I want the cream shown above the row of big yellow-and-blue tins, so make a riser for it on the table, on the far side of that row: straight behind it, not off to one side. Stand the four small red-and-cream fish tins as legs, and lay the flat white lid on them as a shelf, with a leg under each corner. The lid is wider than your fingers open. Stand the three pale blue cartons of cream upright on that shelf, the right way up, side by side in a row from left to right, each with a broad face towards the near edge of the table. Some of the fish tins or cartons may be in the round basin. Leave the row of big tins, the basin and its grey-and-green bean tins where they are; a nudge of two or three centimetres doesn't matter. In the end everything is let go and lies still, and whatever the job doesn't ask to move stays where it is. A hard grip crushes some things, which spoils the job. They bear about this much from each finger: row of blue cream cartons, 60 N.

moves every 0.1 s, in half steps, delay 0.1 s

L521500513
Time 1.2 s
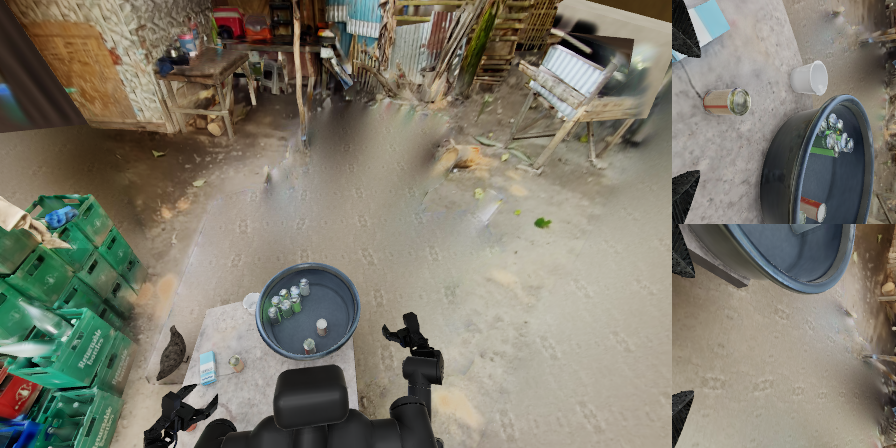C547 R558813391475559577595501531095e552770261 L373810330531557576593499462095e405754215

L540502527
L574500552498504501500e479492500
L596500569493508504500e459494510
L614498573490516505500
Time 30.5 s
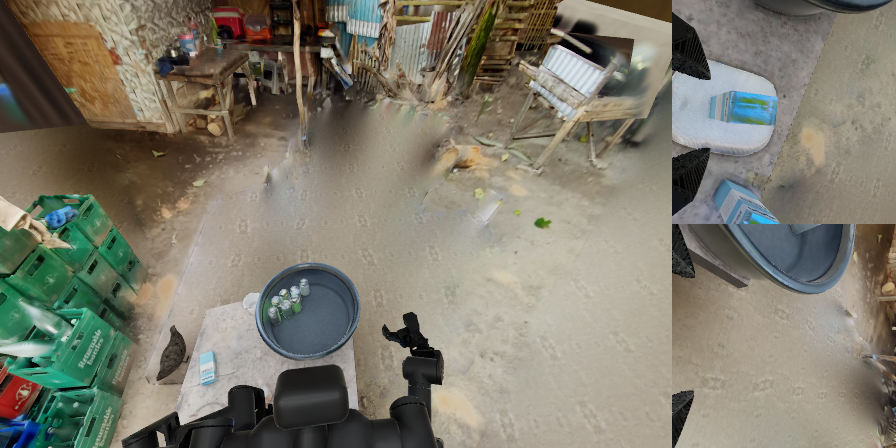C547 R558813391475559577595501531095e552770261 L474819309552582523541499409064e366745269

L530496518502512501500
L512496508
L501502496
L499502498
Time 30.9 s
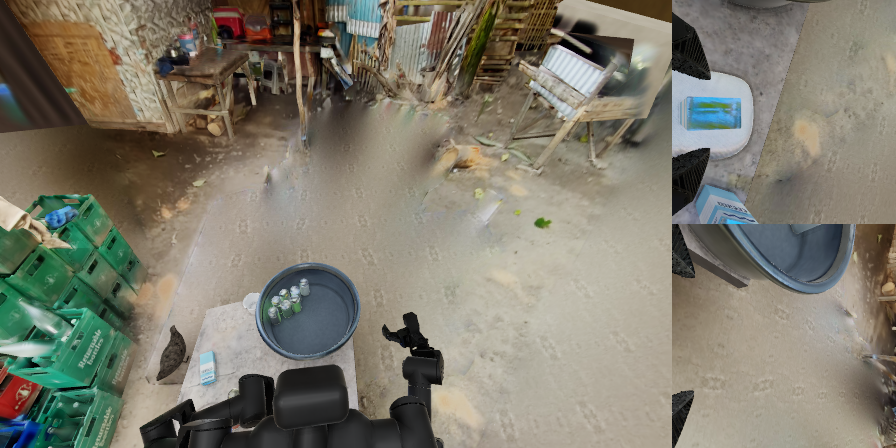C547 R558813391475559577595501531095e552770261 L480818313554582520534501406064e372750276

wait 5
L507520504
L512542508500498500500
L518552503
L519554500
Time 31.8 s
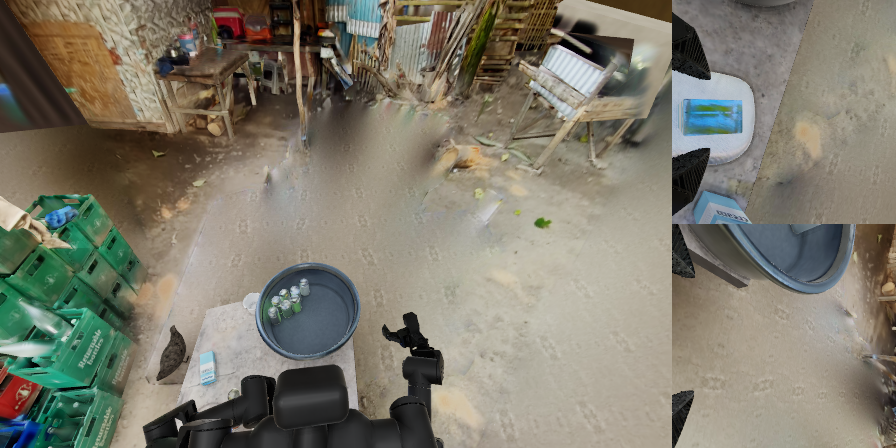C547 R558813391475559577595501531095e552770261 L481823315553582521535501406064e373751276

L515542498
L511528499
L508510502500500500460
L506502500500500500460
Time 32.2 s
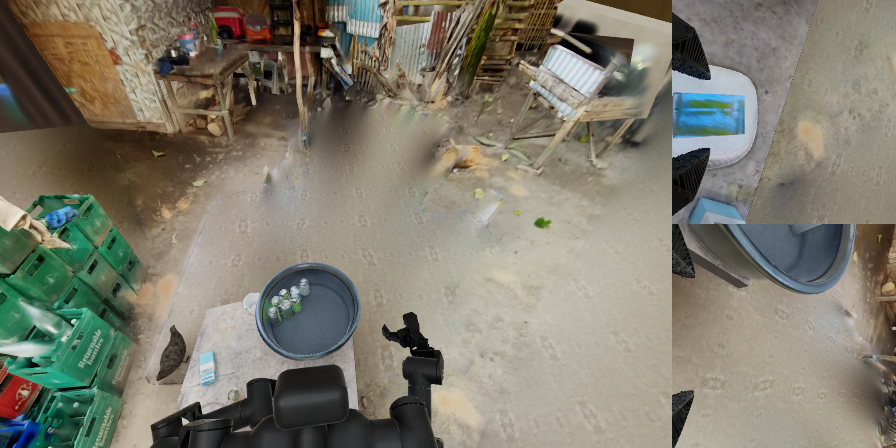C547 R558813391475559577595501531095e552770261 L483831315553582520535500406060e375754276

L504498501500500500460
L502500501500500500463
L502500501500500500467
L502500501500500500467
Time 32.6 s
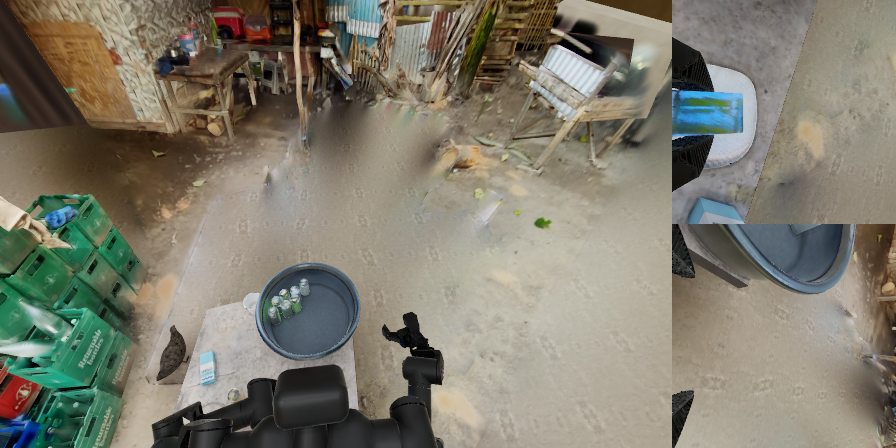C547 R558813391475559577595501531095e552770261 L483831315553582520535500406034e375754277

L502500501500500500467
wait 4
L479488513
L461478526
L431462554
L416450568
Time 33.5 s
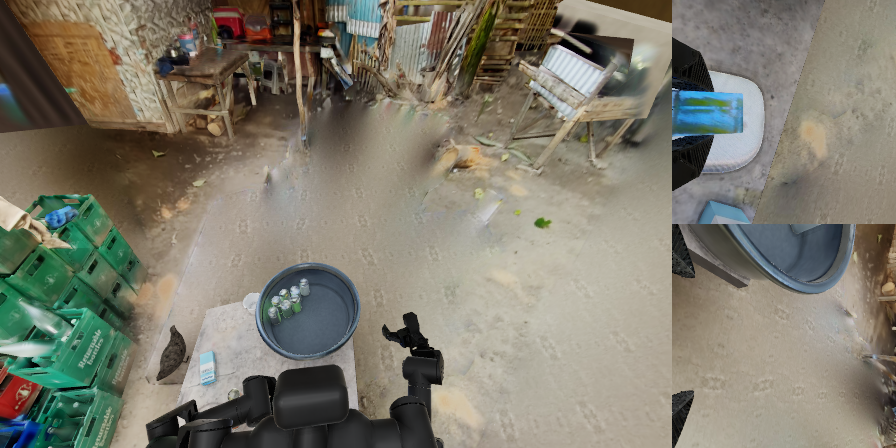C547 R558813391475559577595501531095e552770261 L478829317553583519535499406034e372750277

L399448578504502499490
L397448577
L390454573
L388460572e458426479
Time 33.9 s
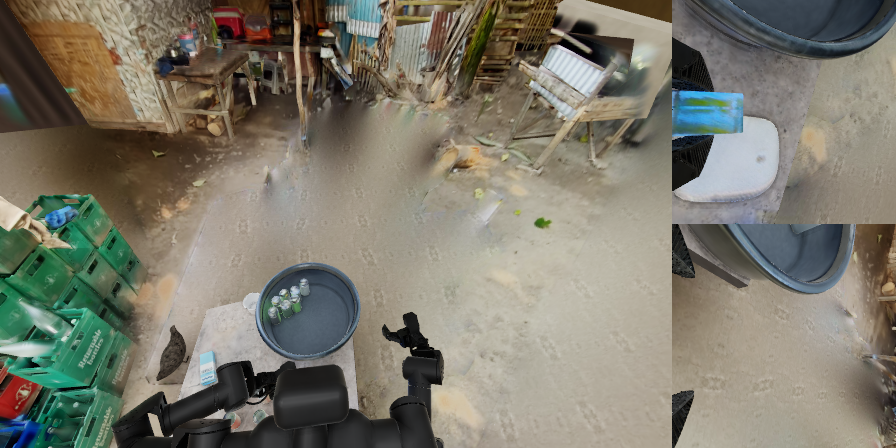C547 R558813391475559577595501531095e552770261 L461820329554582518533499406034e361736277

L385466567501500502490e467432477
L382472564
L379482561504500501490
L375490560
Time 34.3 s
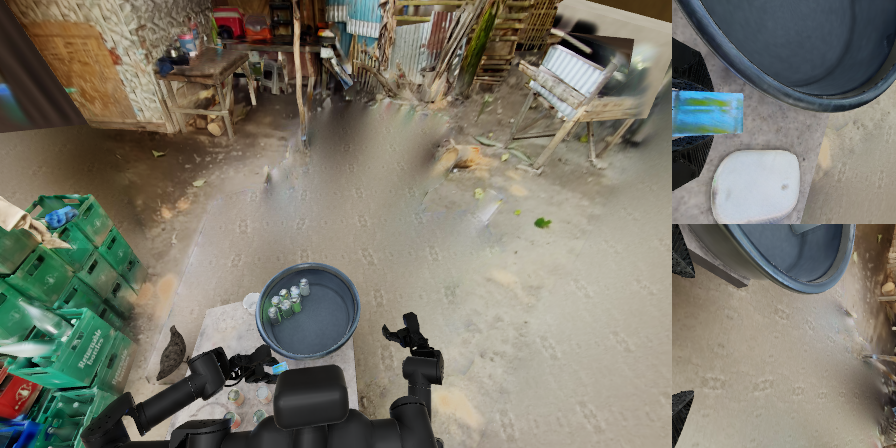C547 R558813391475559577595501531095e552770261 L436813343555582517532499405034e353721273

L375510554501502502490
L375526552
L385548542
L396564533
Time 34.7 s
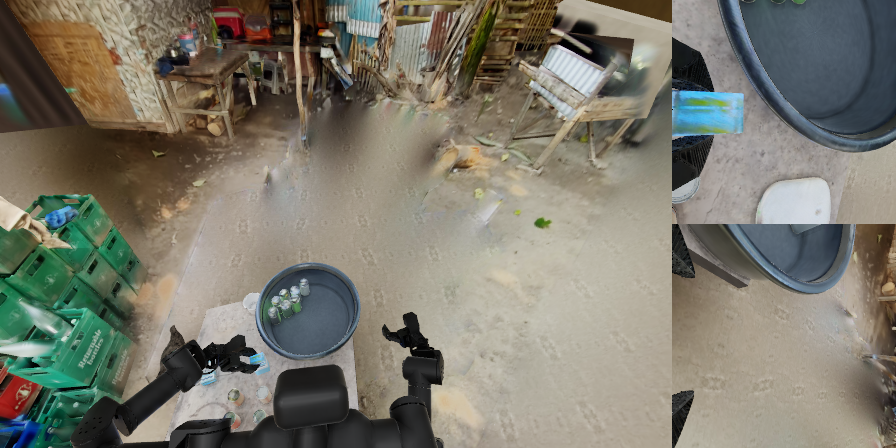C547 R558813391475559577595501531095e552770261 L411817353554582518531500405034e352718272

L419574513
L438574506500500500490e524562505
L462554501e522552503
L479534500
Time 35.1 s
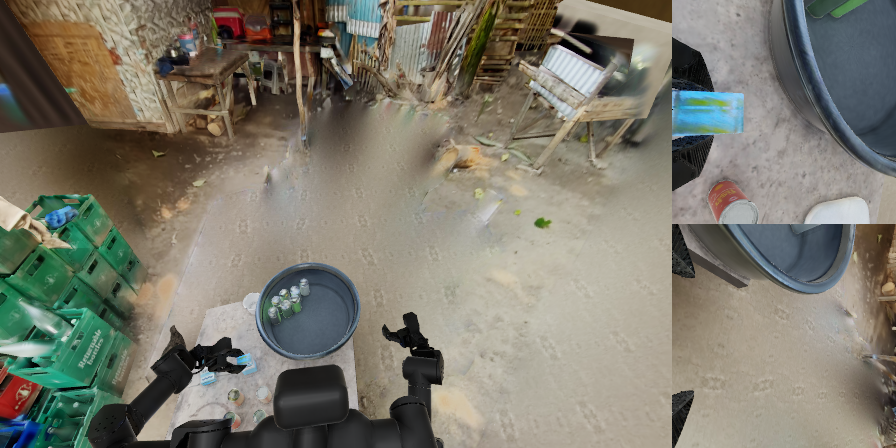C547 R558813391475559577595501531095e552770261 L396831356554583517530500405034e355726274

L489518503
L493512502
L499504502
hold
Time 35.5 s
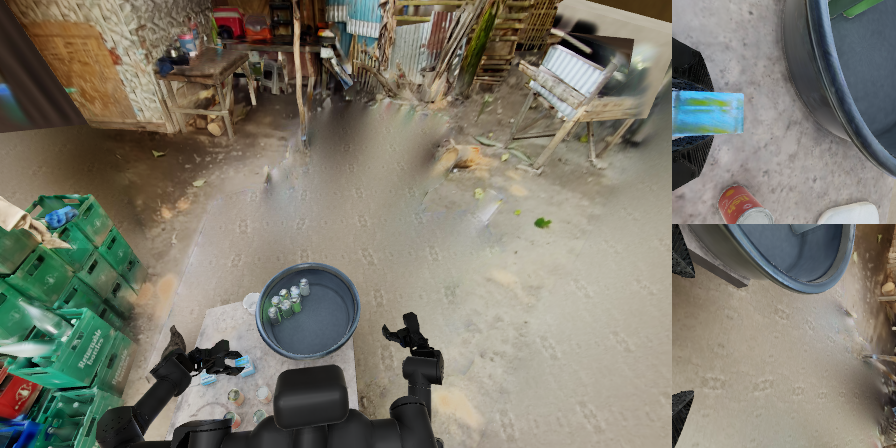C547 R558813391475559577595501531095e552770261 L393835356554582518531500405034e357731274

hold
hold
L499500502500502500523
L500500500500502500523
L500500500500500500521
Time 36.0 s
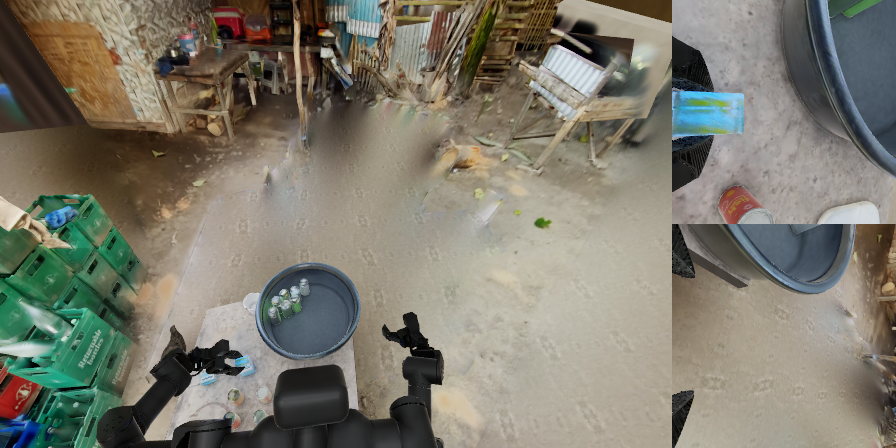C547 R558813391475559577595501531095e552770261 L393835356554582517530500405041e358731275

L500500500500500500509
hold
hold
hold
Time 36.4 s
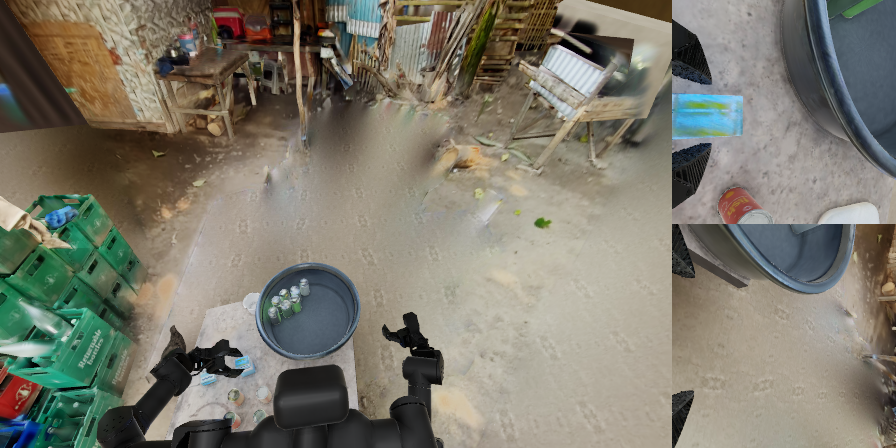C547 R558813391475559577595501531095e552770261 L393835356554582518530500405056e357730274

hold
L506474502
L511450504
L520412508
L528388504501500502500
L553400483501500504506
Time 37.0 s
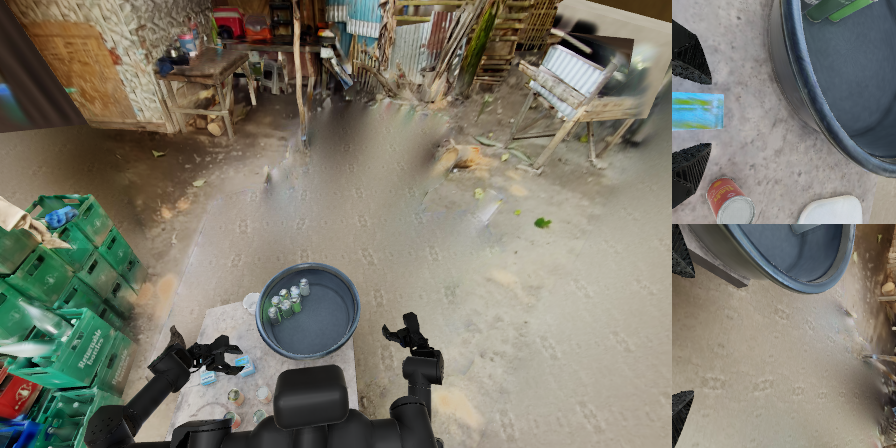C547 R558813391475559577595501531095e552770261 L395826356554582517531499405056e354725273

L576424458501500504506
L595476431499500504509
L597518421499500504506
L602546412495500503508
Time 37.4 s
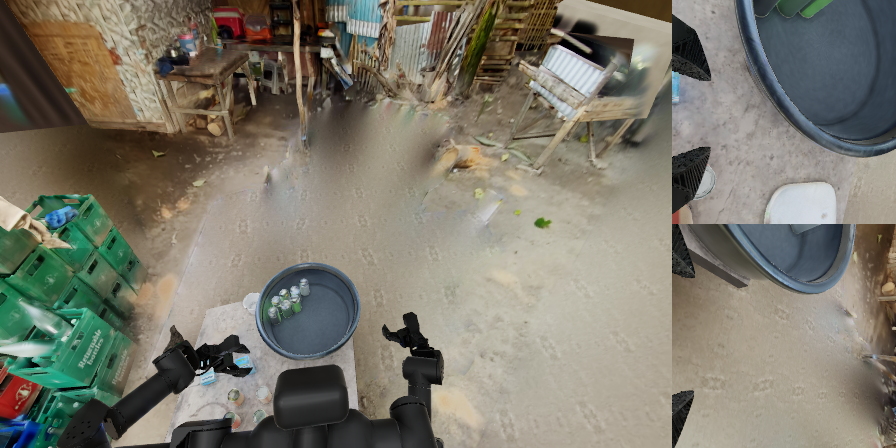C547 R558813391475559577595501531095e552770261 L411812349551584520533502406063e350711269

L599554415495500503506
L600560420496500501508
L597564421496500501506
L595566422498500501509e531590482
